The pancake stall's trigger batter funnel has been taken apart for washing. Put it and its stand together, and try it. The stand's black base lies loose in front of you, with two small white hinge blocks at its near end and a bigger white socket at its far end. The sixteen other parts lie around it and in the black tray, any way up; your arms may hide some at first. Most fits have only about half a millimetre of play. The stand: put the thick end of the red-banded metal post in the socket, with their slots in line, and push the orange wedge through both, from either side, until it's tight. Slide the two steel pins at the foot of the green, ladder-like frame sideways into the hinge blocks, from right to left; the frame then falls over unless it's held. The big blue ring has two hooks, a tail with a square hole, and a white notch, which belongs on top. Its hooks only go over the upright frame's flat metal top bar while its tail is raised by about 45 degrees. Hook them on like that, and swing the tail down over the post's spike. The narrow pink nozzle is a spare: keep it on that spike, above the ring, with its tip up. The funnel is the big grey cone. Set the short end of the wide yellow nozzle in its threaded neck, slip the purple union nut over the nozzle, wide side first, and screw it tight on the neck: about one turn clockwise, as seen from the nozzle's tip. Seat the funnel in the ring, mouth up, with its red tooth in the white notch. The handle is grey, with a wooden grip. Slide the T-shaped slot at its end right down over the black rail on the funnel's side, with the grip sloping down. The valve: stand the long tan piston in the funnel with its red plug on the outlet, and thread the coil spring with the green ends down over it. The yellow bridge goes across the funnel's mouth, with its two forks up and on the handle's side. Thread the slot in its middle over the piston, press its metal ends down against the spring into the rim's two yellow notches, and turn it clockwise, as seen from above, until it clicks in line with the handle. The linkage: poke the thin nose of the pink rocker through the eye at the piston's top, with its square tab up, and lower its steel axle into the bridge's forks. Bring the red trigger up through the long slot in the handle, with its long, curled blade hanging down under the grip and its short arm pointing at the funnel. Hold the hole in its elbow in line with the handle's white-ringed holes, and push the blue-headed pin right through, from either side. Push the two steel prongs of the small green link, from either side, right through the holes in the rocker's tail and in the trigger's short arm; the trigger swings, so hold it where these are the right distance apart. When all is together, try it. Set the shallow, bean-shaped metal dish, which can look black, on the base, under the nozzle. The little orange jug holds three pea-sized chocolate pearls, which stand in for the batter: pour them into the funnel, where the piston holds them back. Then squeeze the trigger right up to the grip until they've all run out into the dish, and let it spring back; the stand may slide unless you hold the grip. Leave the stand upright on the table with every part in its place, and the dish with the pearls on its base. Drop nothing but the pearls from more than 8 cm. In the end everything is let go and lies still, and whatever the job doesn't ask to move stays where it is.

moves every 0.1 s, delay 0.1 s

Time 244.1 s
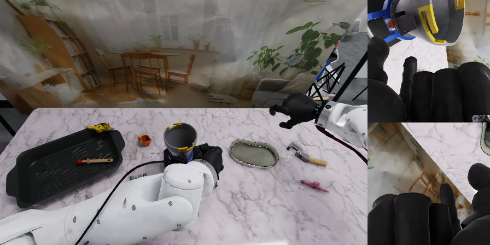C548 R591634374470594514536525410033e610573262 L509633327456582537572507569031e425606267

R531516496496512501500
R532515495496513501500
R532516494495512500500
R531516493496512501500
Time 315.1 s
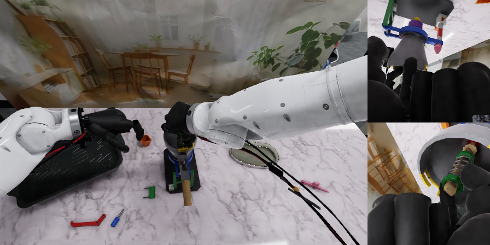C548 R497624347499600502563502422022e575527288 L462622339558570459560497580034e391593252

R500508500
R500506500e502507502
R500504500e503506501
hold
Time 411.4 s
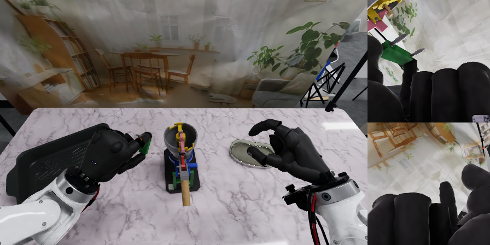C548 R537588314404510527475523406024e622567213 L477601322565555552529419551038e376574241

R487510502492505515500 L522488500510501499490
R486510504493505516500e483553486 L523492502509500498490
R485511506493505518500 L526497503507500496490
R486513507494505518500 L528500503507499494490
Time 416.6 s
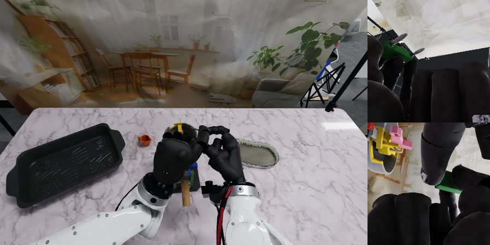C548 R512598327423457548460472412008e586614215 L511599326572520567504403524038e409610248

hold
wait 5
L500500500500500500514
L500500500500500500510
hold
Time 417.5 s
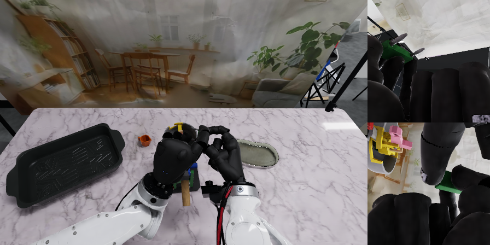C548 R512598327424457548460472413008e586614215 L511599326572520567504403524042e409610248

hold
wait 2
L499501502500500500507
L498501503500500500507
L497501504
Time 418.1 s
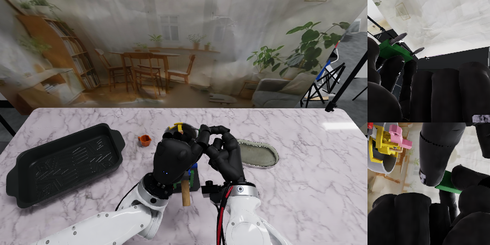C548 R513598327424457548460472413008e586614215 L511599326572520567504403524046e409611247

L496501504e502504494
L491498493e495502486
L487497484
L488496482
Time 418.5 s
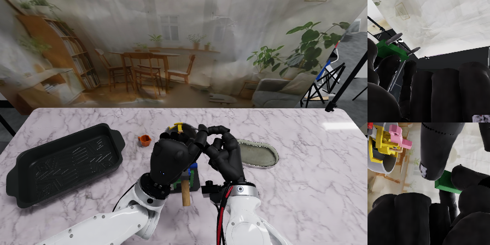C548 R512598327424457548460472413008e586614215 L508598323572520567504403524046e408611244

L493497490
L495497491
L494497491e496502485
L494498491e497503484
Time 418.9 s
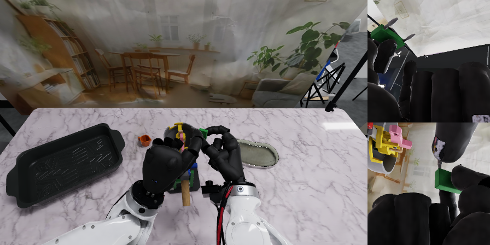C548 R512598327424457548460472413008e586614215 L506596318572519566505403523046e404610240

L494499494
L495499494
L495499494
L495499494
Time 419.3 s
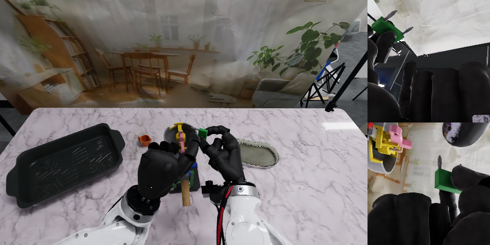C548 R512598327424457548460472413008e586614215 L504596316572520566504403524046e403610236

L496498494e499501489
L497499496e501503489
L498500500
hold
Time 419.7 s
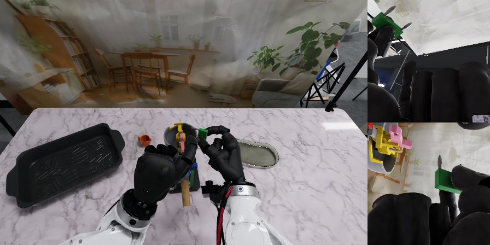C548 R512598327424457548460472413008e586614215 L502596314572520567504403524046e402610233

hold
hold
hold
R514506501502496500498 L492506501495501497474
R528512501505492500498 L485512502491503494474
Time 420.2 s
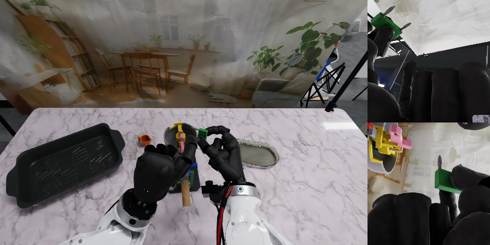C548 R513597326423455545464473411008e589612215 L502596315573520566502404527036e401610232

R535518503505493498498 L483514501490503495491
R532522503505490498498 L480516502488502494500
R531524503507487499498 L476518501486503492500
R521518504504493498498e509493502 L485512500492502495500
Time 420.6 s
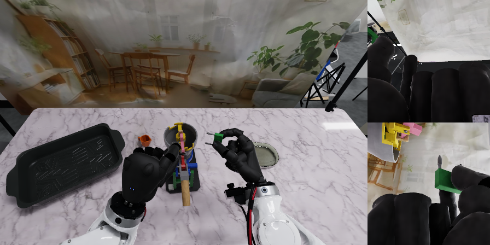C548 R526604327417451527479482404008e598607216 L493603315578523558494410544023e398608229

R510519505504493498498e499502506 L486512501492502496500
R502521503507488499498 L482516502487503493500
R492528506507487499498 L480520502485504492500
R479527506507487499498 L483519502485504491500
